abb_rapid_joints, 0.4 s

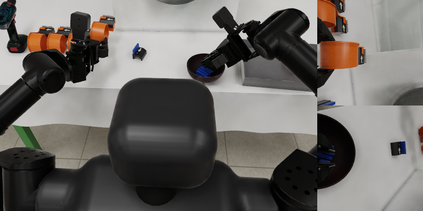R joints -82 -48 66 -95 -60 61 33, 576 -141 55, 36 61 -70, 87 -50 1, 18. L joints -48 57 -41 -113 81 33 45, 635 248 97, 97 -5 -24, -7 -99 -10, 47. Camera -216 -22 685, 68 5 -74, 5 -100 -2
T_ROB_R: MoveAbsJ [-81.5,-48.0,65.5,-94.6,-59.6,61.4,32.5], vmax, fine, tool0;
T_ROB_R: g_MoveTo 17.6;
T_ROB_L: MoveAbsJ [-47.7,57.3,-40.8,-113.4,80.7,33.3,44.9], vmax, fine, tool0;
T_ROB_L: g_MoveTo 46.5;

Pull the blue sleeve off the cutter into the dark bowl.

T_ROB_R: MoveAbsJ [-84.6,-47.3,65.2,-93.9,-59.9,64.1,34.1], vmax, fine, tool0;
T_ROB_R: g_MoveTo 19.5;
T_ROB_L: MoveAbsJ [-44.8,56.0,-39.7,-110.0,77.7,30.5,44.2], vmax, fine, tool0;
T_ROB_L: g_MoveTo 0.1;
